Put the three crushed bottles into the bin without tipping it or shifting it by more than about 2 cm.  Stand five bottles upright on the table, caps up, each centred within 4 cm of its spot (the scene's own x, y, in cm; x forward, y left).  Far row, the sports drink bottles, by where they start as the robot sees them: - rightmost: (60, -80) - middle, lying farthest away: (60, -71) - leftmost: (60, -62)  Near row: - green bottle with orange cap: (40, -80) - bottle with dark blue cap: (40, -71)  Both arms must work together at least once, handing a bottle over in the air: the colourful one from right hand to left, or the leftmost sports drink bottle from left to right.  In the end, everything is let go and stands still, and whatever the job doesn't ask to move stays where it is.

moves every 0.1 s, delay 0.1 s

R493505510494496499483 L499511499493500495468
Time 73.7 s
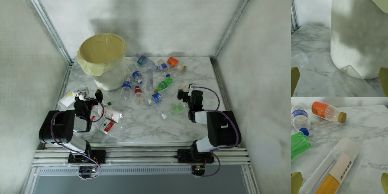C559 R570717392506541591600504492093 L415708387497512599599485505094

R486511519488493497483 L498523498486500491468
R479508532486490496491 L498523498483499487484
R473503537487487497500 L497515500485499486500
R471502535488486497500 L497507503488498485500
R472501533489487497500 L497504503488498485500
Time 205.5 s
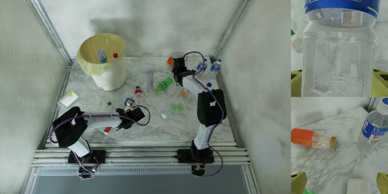C559 R561699421536558573589502454082 L469725355487575565590536477061

R464451495506491514500 L522469518516502484490
R466453494505492513500 L524470520512504485490
R466451494505492514500 L526469524511505484490
R465448494506492514500 L529467527509506483490
R465448493506492514500 L533467532508508481490
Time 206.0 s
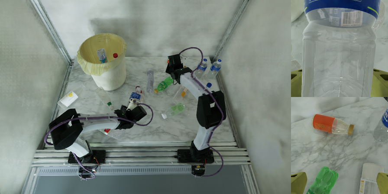C559 R550696417524567570593506463082 L479718362502567574594525475061

R466449491506493514500 L535467537508510481490
R466449491506493514500 L536471539507512482490
R473450494507495513500 L530478531506511486490
R473449493507494514500 L532482531506511486490
R472448491507494514500 L534483532506510485490
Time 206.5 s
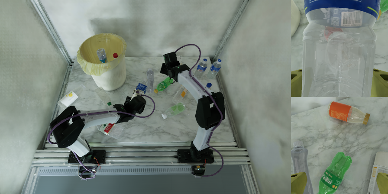C559 R541694413513574566595510470082 L488712373520561577593512466061

R468447489506493515500 L538482538507510483490
R472448492508494513500 L530481530506508485490
R472447491507494514500 L530483530507506485490
R472447488506494514500 L532485533507505484490
R469445487506493515500 L534488537508504484490
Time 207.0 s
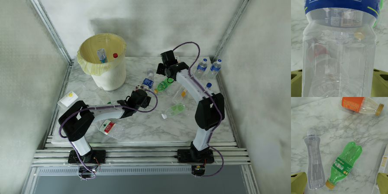C559 R533690408503578562596514477082 L499712384532555577592503460061

R474449490507495513500 L525488529506503486490
R474451491507495513500 L520489524506502488490
R475451492508495514500 L518489523506500488490
R473449494509494514500 L517492524505499489490
R475451495509495514500 L513494521504499490490
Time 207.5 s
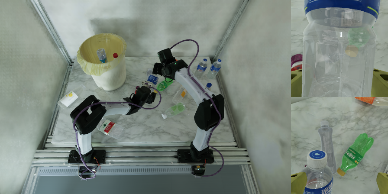C559 R526687405494581559597519483082 L507715391536550579591498459061

R479455500509496513500 L509488513503499491490
R483460504510498512500 L508482507503500491490
R485464507510499511500 L507479504503500491490
R486466509510499510500 L507478502503500492490
R486466510510499510500 L506478502502499492490
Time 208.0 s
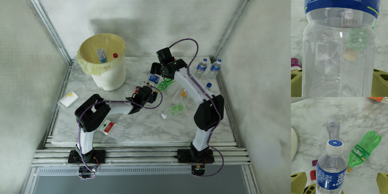C559 R523685404490581558596522485082 L508717393536550579591498460061

R486468512510500509500 L506476502503499492490
R486471513510500509500 L506473500503499492490
R487471513510500509500 L506475499503499492490
R486472513510500509500 L505475500502499492490
R486472513510500509500 L503476501503499492490
